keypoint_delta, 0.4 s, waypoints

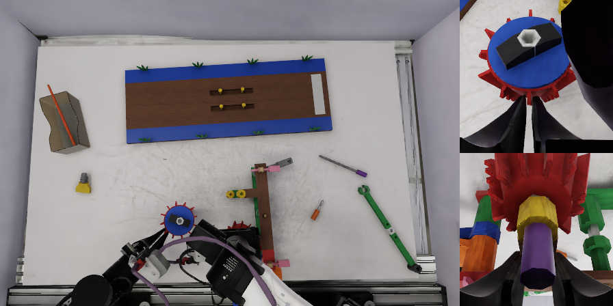R 62 720 -118, 9 100 1, -8 -1 100, 22. L -144 675 -95, 65 43 63, 64 15 -75, 3. Camera 841, 1 99 13, 100 -1 0

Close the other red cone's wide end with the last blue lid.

R501505500499500520502501477 L500500500497499503503500497
